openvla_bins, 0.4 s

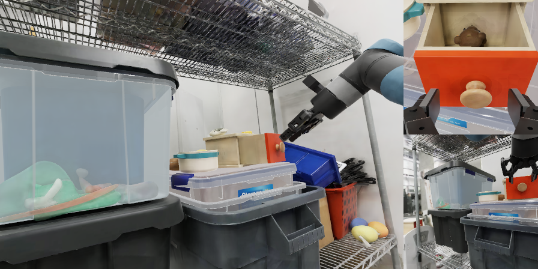R 257 6 596, -57 66 49, 67 3 74, 58. Camera 287, -8 -99 12

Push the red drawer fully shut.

127 128 128 127 128 128 174
